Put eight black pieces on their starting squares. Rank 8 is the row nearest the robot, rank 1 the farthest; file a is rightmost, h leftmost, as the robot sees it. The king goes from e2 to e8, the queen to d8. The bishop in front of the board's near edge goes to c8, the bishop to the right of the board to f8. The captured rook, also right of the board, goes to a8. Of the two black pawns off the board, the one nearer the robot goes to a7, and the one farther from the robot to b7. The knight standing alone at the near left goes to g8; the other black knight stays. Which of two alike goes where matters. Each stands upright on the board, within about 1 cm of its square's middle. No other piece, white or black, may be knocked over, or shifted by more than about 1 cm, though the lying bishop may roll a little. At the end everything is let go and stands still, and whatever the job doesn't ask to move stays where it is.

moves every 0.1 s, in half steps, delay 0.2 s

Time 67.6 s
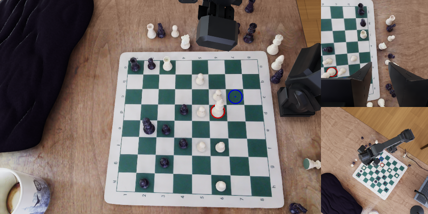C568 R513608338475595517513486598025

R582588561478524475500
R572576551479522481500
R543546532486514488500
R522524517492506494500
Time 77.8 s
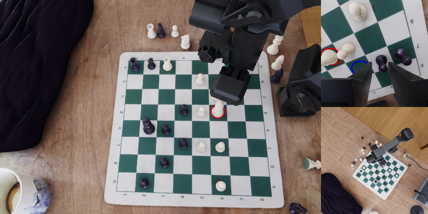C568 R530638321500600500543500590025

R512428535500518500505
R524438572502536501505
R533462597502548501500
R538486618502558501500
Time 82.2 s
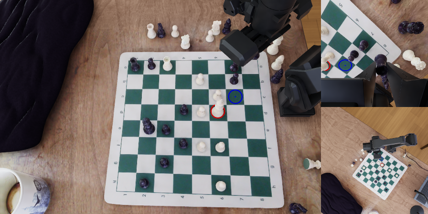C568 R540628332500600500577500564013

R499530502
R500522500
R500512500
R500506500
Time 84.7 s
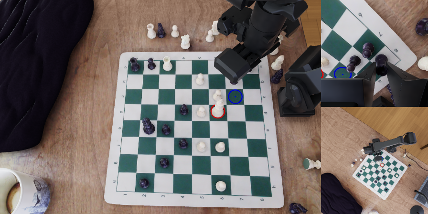C568 R538638329499600500575500566013

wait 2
R500498500
R502494501
R505494503
R508496506
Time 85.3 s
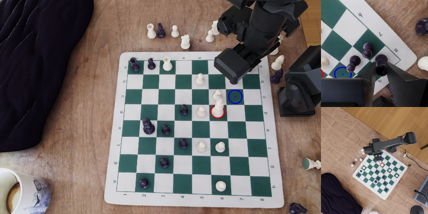C568 R538638329499600500575500566013

R508500506
R507502505
R503504502
R500504500
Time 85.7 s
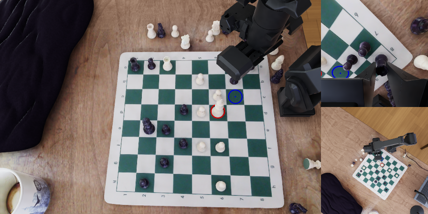C568 R539637330499600500575500566013

R501504498
hold
R501502498500500500517
R498500499500500500517
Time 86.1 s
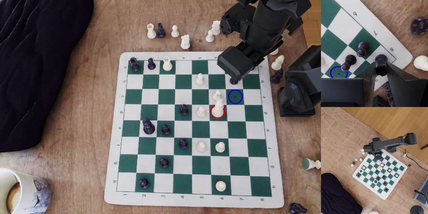C568 R539638330499600500575500566013

R500500500500500500512
hold
hold
hold
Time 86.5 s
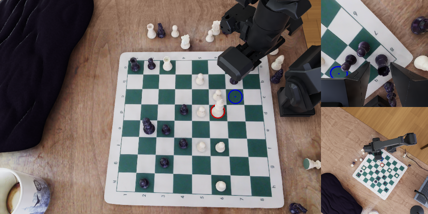C568 R539638330499600500575500566031

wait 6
R505490496497502498500
R510478492493504495500
R531462480483516486500
R549450471471526478500
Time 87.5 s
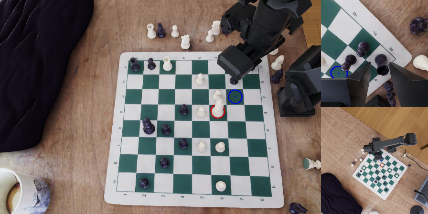C568 R540637330500600499576500565028

R558464465465530476500
R556486463464530478500
R539500475473520486500
R522500486484512492500
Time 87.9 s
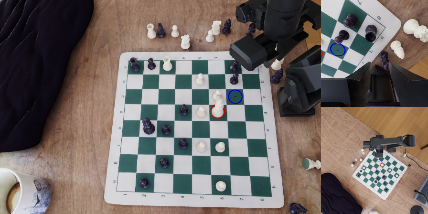C568 R549629324512597479586500551028

R509500494495504497500
hold
hold
hold
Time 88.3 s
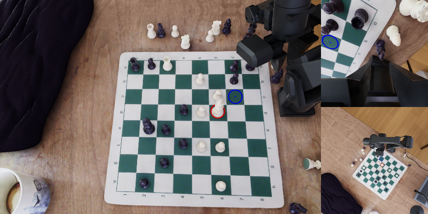C568 R553629322515594469590501544028

hold
R500508500
R501514498
R503524499
R502528501
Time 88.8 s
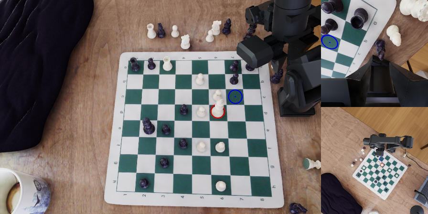C568 R553630321515594469590501544028

R500526500
R500520500
R500512500
R499506502
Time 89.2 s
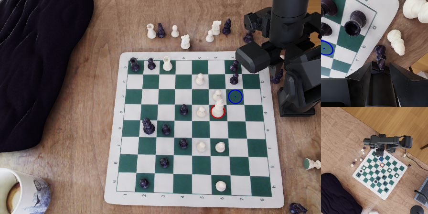C568 R553634321515594469590500544028

R500502500498500499478
R500500500497500501478
R500500500500500500490
hold
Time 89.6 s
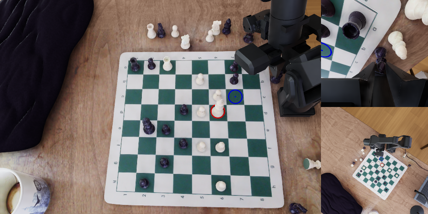C568 R553636321515594469590500544014

hold
hold
hold
hold
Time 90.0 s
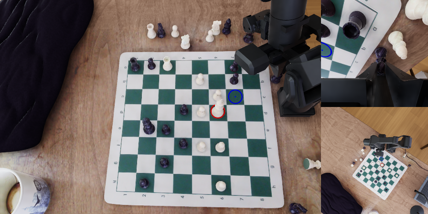C568 R553636321515594469590501544010

R498490499500498500491
R495478497
R485458487499488502491
R476446479499478502491
R463462470500468500491
R454484464500464500491
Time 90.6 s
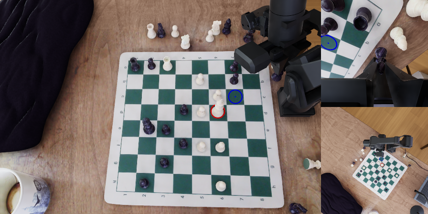C568 R551630320517594469587500550010

R453508463500464500491
R455520467499464502491
R468528476499474502491
R478532483500482500491
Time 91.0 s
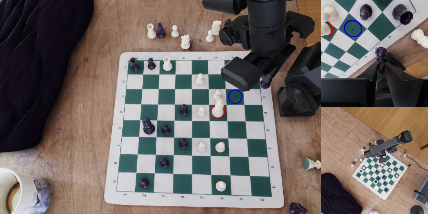C568 R543628313524594475572500569010

R490528493500492500491
R497522498
R498512499
R499506497
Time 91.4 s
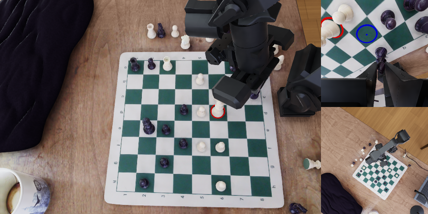C568 R539634311526594478564500577010

R501502498498500499516
R503502499498500499516
R500502500500500500515
hold
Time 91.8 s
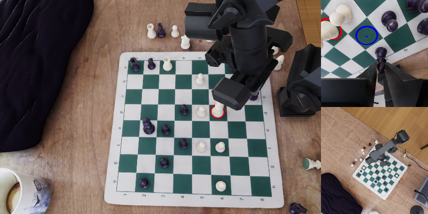C568 R539635311527594477564500577019

hold
hold
hold
R499488504
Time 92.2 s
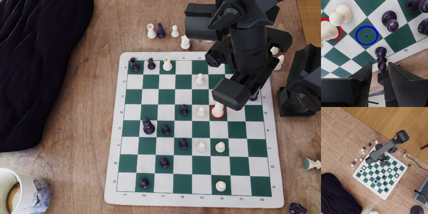C568 R539635310527594477564501577024

R499476509502502501500
R495460533507502507506
R493450553509504511506
R494466583514506515505
R496486601518506517500
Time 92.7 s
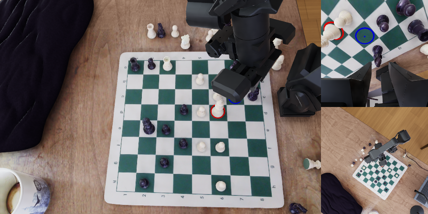C568 R539631313524594478565501576026

R506496615520506516500
R514496618520506516500
R523498601517506514500
R523498583514504512500
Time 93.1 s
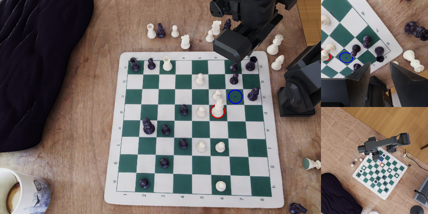C568 R538627331513598487568501573029

R517498550508502506500
R510498524
R503500507
hold
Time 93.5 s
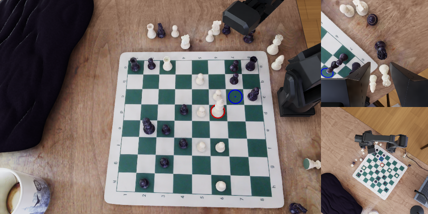C568 R542627348504600496570500571029

hold
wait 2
R495508504
R492516509501500503500
R492526509
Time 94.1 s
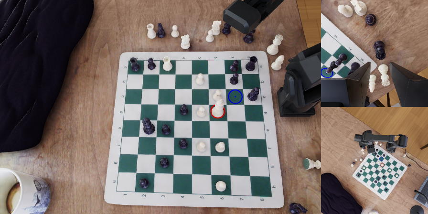C568 R542627349504600495571500571029

R495530507
R496528502
R498524499
R500514500
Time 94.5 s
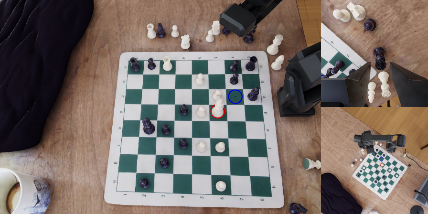C568 R541632350504600496571501571029

R501506498
R500502500500500500479
R501502498500500500479
R501502498500502500490
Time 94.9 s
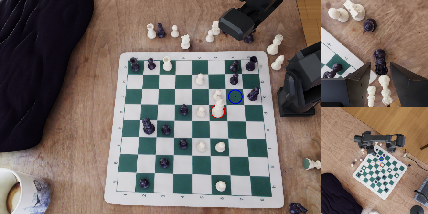C568 R541634350504600496570501571029

R501502498500500500495
R501502498500500500495
R501502498498500499495
R501502498498500499504
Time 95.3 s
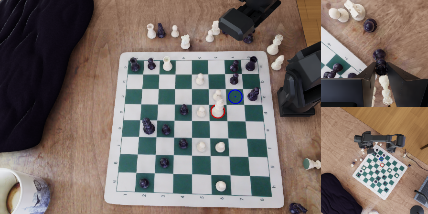C568 R541634350503600496571501571014

R501502498
hold
R498500499
R501492498
R499482497
R494448484500492500500
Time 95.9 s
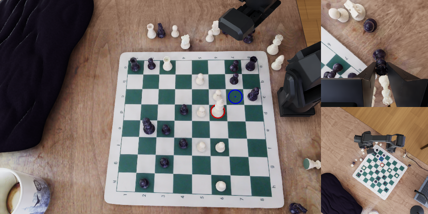C568 R541634350503600496570501571014

R488418472502486501500
R477416441500470500500
R472428418500458500500
R476460397500446500500
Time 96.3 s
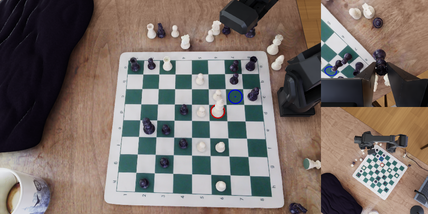C568 R539623346504600496565501576014

R481486390500442500500
R492500388498440499500
R501502389498440499500
R512514397498442499500
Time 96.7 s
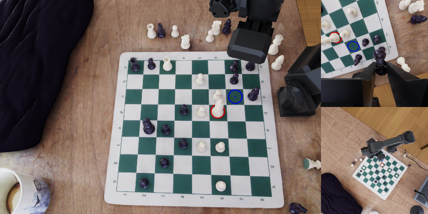C568 R535615329505600497537500593014

R518522403500442500500
R519538426500452500500
R515546442497462501500
R510550468498478499500
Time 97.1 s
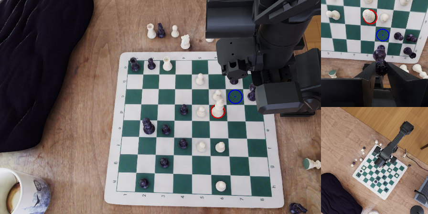C568 R537617308506600500496500600014

R504550483500490500500
R501544496
R500538500
R500528500
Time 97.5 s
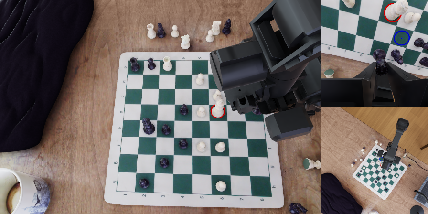C568 R540627301506600500478501598014

R500520500
R498510499
R500506500
R500502500500500500517
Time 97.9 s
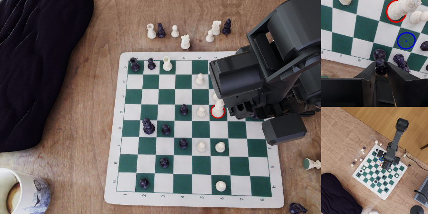C568 R539633301506600500478501598014

R502502501500500500517
R499502502500500500512
R500500500
hold
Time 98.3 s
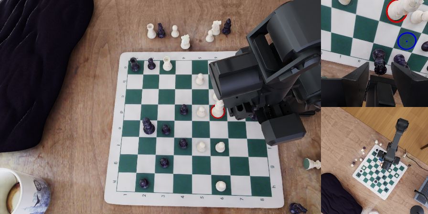C568 R540633301506600501478501598033

hold
hold
hold
R502488501
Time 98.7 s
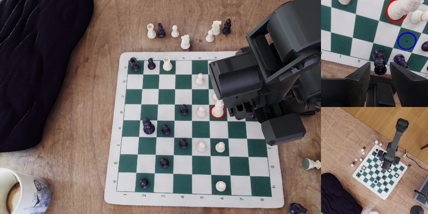C568 R540633301506600500478501598029

R500476500
R494454508
R493438514502504501500
R480454540502510501500
R468480561501514503500
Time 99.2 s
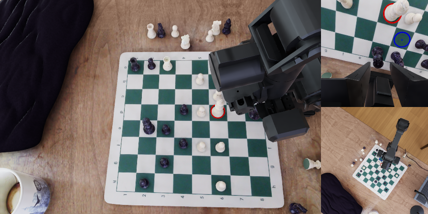C568 R539627301505600500479501598029

R461494589502518504500
R459496606502522504500
R471498621502524504500
R479498626502522504500
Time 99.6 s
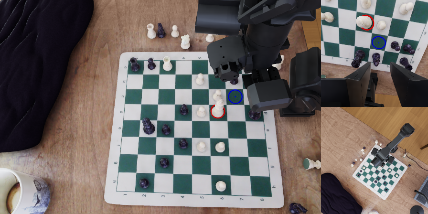C568 R533623314504600499490501599029

R493498631503522502500
R500498631502520504500
R513514613501518503500
R515530595502514501500
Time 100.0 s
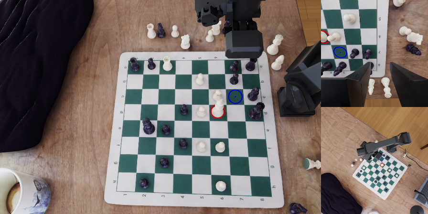C568 R529623336502600500504500600029

R512532557500508500500
R506522531502504501500
R503512509
R501506503
